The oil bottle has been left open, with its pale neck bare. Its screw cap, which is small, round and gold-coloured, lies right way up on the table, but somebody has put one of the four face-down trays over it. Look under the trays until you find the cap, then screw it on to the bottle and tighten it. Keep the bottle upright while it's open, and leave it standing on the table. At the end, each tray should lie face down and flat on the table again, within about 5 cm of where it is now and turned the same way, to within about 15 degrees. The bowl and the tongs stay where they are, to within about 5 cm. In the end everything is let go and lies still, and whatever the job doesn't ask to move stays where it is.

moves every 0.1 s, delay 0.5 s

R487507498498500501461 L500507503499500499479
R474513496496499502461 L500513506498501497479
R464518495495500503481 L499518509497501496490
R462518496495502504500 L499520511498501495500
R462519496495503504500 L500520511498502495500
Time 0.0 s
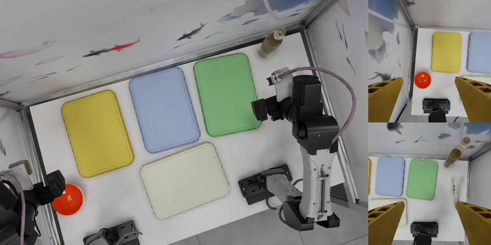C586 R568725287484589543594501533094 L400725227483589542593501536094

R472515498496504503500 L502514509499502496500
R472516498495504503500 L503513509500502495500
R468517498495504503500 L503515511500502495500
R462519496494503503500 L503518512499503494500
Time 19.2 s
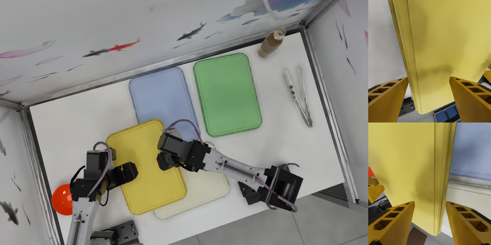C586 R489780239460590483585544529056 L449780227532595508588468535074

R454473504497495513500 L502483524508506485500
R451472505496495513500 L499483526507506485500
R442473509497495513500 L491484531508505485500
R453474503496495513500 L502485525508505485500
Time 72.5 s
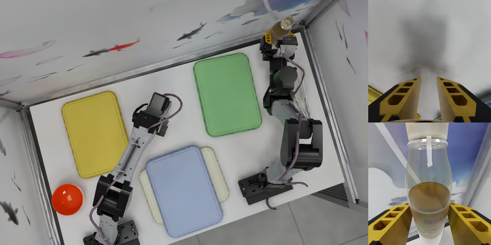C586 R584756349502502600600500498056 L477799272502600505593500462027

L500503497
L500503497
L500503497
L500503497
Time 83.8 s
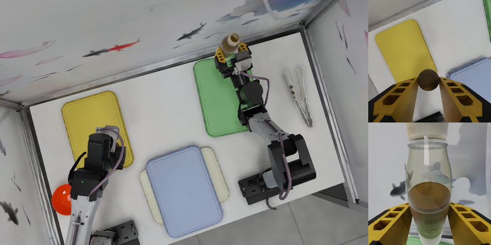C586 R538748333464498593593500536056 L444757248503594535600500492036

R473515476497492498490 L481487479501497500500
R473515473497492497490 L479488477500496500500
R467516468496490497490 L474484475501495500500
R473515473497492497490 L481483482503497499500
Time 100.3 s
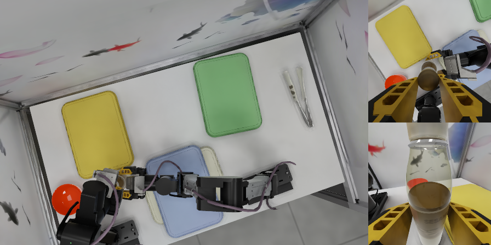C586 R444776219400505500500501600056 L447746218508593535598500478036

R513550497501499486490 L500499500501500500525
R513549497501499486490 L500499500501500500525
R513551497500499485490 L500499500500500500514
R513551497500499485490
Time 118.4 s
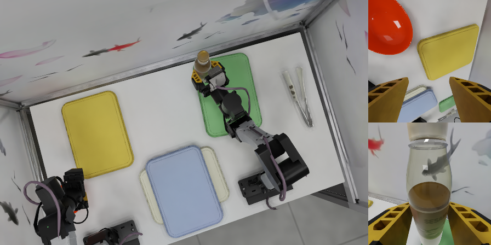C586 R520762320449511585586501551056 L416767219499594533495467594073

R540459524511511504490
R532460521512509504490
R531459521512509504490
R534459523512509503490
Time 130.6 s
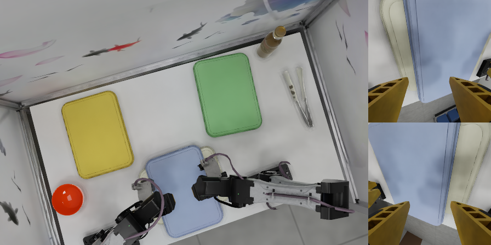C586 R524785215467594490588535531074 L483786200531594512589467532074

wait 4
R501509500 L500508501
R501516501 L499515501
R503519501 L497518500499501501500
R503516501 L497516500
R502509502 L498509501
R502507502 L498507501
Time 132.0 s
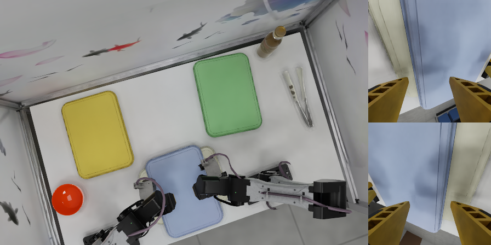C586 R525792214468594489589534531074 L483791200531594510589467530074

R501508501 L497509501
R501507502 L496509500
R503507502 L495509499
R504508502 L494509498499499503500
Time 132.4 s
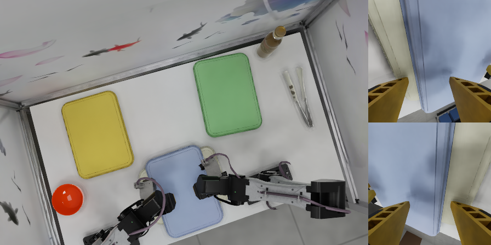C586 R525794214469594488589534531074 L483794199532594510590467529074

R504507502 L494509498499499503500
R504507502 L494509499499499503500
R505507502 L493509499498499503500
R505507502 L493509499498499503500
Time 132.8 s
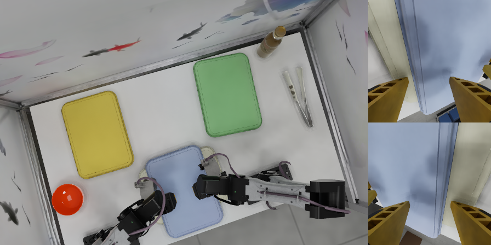C586 R524795214467594488588535531074 L484794200533594511589465529074

R505508502 L494509499499499503500
R500505500 L499506500498499503500
R496501499 L503503502498500503500
R492499499 L506501504498499502500
R489498498499500500500 L509499505499499500500
R487496497499499502500 L510498505500499498500
R486494495498499504500 L513495505500500497500
R485492495498499505500 L514493505500500496500
R483489494497498506500 L516490506500500494500
R480487493497498507500 L518488506501500493500
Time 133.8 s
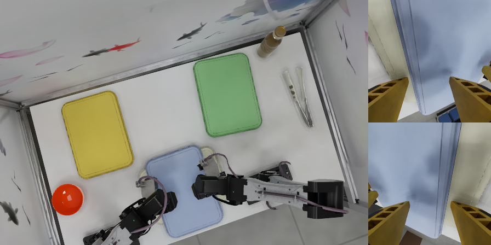C586 R523795214468594488589534531074 L484794200532594510590466529074

R478485492497498508500 L521486507501501492500
R477484492497498509500 L521485508501501492500
R477483492497498509500 L522484508502501491500
R476477492496498509500 L522479508502501491500
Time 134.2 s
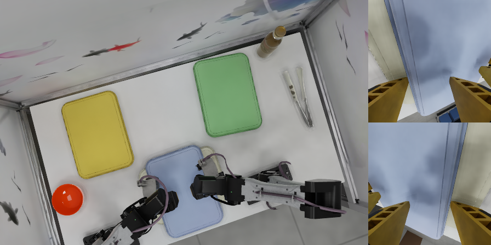C586 R523795214468594488589534531074 L485794201533594510590466529074

R476472492496498510500 L522473508502501491500
R476463492496498510500 L522464508502501491500
R476455493497498510500 L522456509502500491500
R477447494497498511500 L521448510504500490500
R478443495498498511500 L520442510505500490500
R475451505498498512500 L518449520505500489500
R473462515498498512500 L515460531505500489500
R470469527497497512500 L513467543505501489500
R467470534497496512500 L511470550504503489500
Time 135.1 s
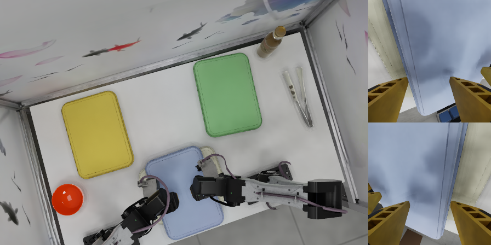C586 R523790213470594487589533531074 L486790200531595507590468529075

R467472533498494512500 L512471548504505489500
R467473532498493513500 L512472548505507488500
R467474533498493513500 L512473549505508488500
R466475534498493514500 L513474550505508488500
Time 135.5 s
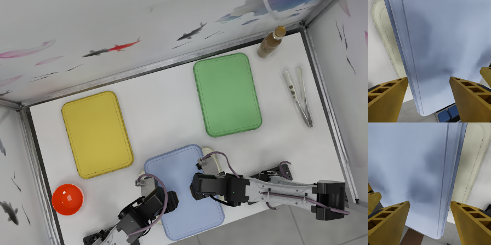C586 R522783216470594486590533529074 L485783204531595508590468530075

R465475535498493514500 L513474551505508488500
R465475535498493514500 L513474552505507487500
R464475535498493514500 L513474551505507487500
R464475535498493514500 L514474551505507487500
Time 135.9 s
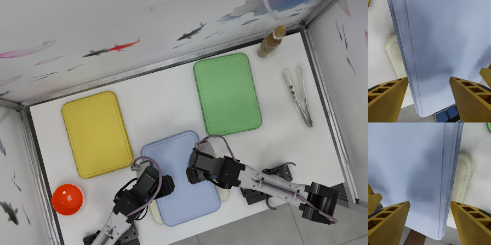C586 R519782228470594487591532526074 L482781215531595508589468532075

R464475535497493514500 L515475551505508487500
R463475534497494515500 L516475551506508486500
R462475534498494515500 L516475551506507486500
R462475534498494516500 L516475551505507486500
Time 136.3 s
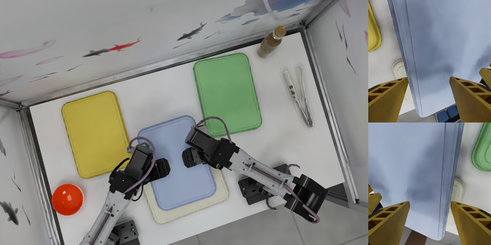C586 R515782243470594487591533525074 L478781231532595507590468530075

R462475534497494516500 L518475550505507486500
R461476534497494515500 L519476550505507485500
R460477533497494516500 L520476550505507485500
R461478528497494516500 L521477545505507485500
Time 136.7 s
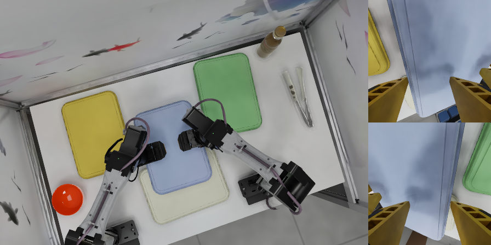C586 R511781257470595487592532524074 L474781246531595506590468528075

R461486526497494516500 L523485542506507484500
R461493524497494516500 L525493541505507484500
R464492513497494516500 L527491529504507484500
R464497507497493516500 L529497522504506485500
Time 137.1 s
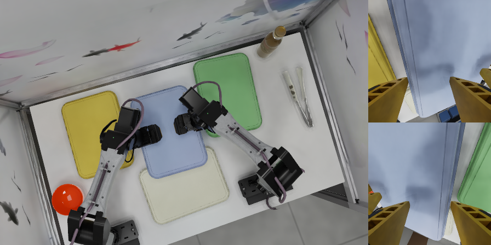C586 R508781271470595488592532523074 L470781260531595506591468527075

R464500506497493516500 L530500519505505485500
R464504505497493516500 L530504518505505485500
R466505499497494516500 L532506513504505485500
R467500493497494516500 L532503507503505485500
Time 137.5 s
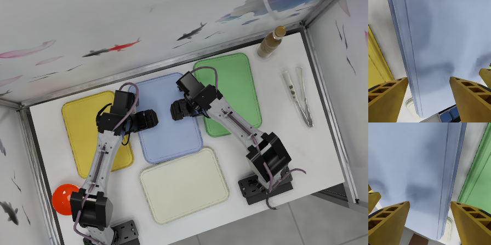C586 R505783281469595489592532523074 L468782272531595507591468525075

R470499488495493515500 L534503502501505485500
R472500484493493513500 L536504497499506485500
R472501483493493513500 L536504496499506485500
R474499484494494513500 L534501496499505486500
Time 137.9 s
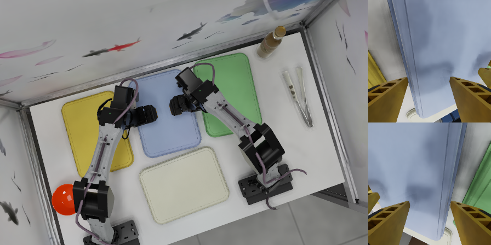C586 R504791286469595489592532523074 L467790277532594507591467524075

R475496485494494512500 L532499496499505487500
R477495486494494511500 L530498497499505488500
R478496487495495510500 L528499497499504488500
R480497488495495510500 L527500497499504489500
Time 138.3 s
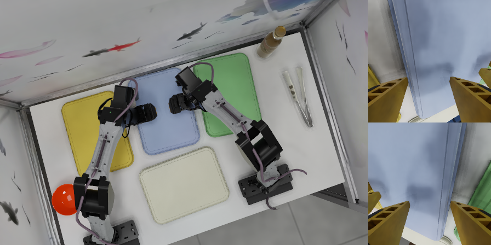C586 R503796289468594491591533523074 L465795279532594509591467524075

R481498488495495509500 L525501497498504490500
R481497488495495509500 L525499497498504490500
R481496489495495509500 L525498497499504490500
R481495489495495509500 L525498497499504490500
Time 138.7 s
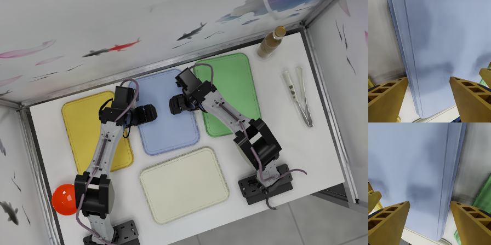C586 R503798288468594490591533523074 L466797279532594508591467524075

R481495489495495509500 L525498497499504490500
R480494489496495509500 L525498497499504490500
R480494489496496509500 L525498497499503490500
R480494489496496509500 L525498497499503490500
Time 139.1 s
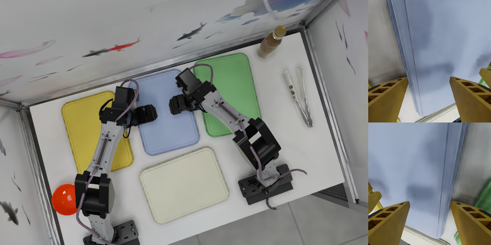C586 R503799288468594490591533523074 L466798279532594508591467524075

R481494489496496509500 L525498497499503490500
R487498492496497506500 L517502496498502493500
R494502494497498503500 L509507496497501496500
R501500500499499502500 L499504497498500498500
R509498505501500501500 L489501498499498500500
R509484505 L489486498
R508470504 L488471498
R509450503 L490449494
R504430507505500504500 L489428498504498500500
R506421505508500507500 L485417490509498500500
R513424498509500507500 L482417481512498499500
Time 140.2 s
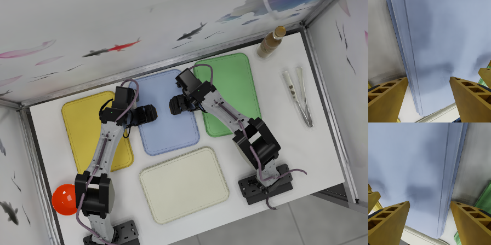C586 R503799288468594490591533524074 L466798279532594508591467524075

R523435487507500506500 L477428464510498500500
R528443481506500505500 L474444451505498501500
R521463486504499503500 L479467466502498501500
R512481494502499502500 L484481485502498501500
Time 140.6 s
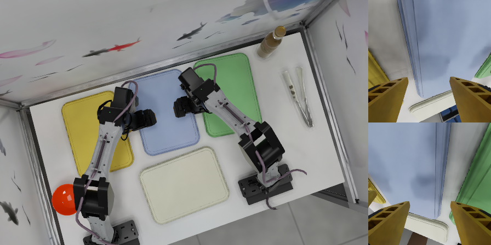C586 R508789284473595484593530522074 L465790272532595498592470526075

R505494501 L488492497501497501500
R505497501 L488495497500497502500
R504497501 L488494498501497502500
R504497501 L488494498501497501500
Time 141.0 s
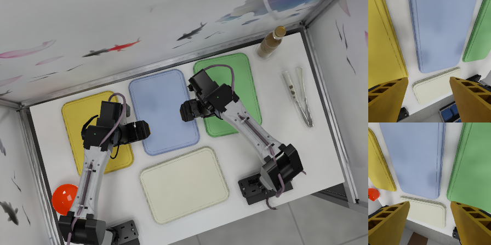C586 R515769279469594489592533523074 L462769260533594506591466523075

R504497501 L488494498501497501500
R504497501 L488493499501497501500
R504497501 L488492499501497502500
R504497501 L489492499501497502500
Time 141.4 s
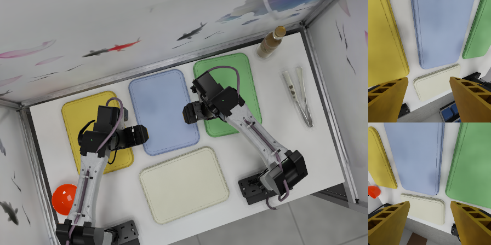C586 R516767278468594490591533524074 L461767258534594506591466523075

R503497501 L489492499501497502500
R501497500 L489492500501497502500
R500497500 L489492500501497502500
R500497499 L489492500502497502500
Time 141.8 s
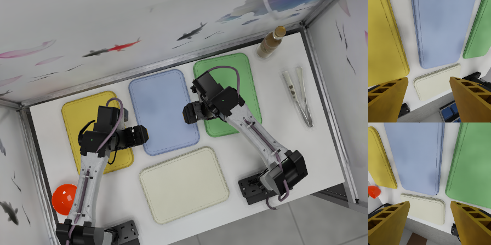C586 R516767278468594490591533524074 L461768257534594506591466523075

R500497500 L489492500502497502500
R500497500 L488492499501497502500
R500497500 L488492499501497502500
R500497500 L489492499501497502500
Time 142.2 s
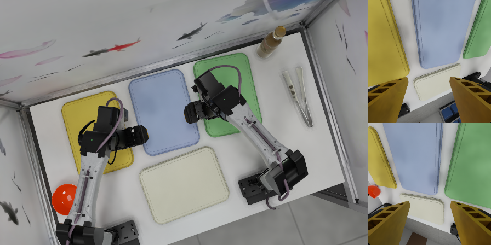C586 R517767278468594489591533524074 L461768257534594506591466523075

R500497500 L489492500501497502500
R500497500 L488492500501497502500
R500497500 L489492500502497502500
R500498500 L489492500502497502500
L488492499501497502500
L488492499501497502500
L489492499501497502500
L489492500502497502500
L489492500502497502500
L488492499501497502500
L488492499501497502500
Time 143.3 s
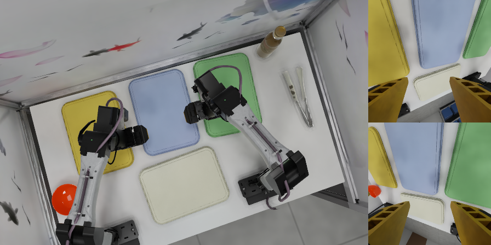C586 R517766278468594490591534525074 L461768257534594506591466523075

L489492499501497502500
L489492500501497502500
L488492500501497502500
L489492500502497502500
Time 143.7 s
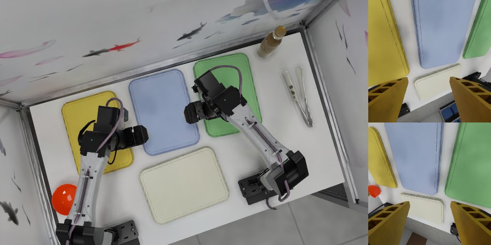C586 R517766278468594490591534525074 L461768257534594506591466523075

L489492500502497502500
L488492499501497502500
L489492499501497502500
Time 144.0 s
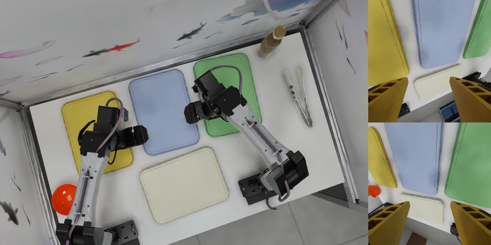C586 R517766278468594490591534524074 L461768257534594506591466523075

done
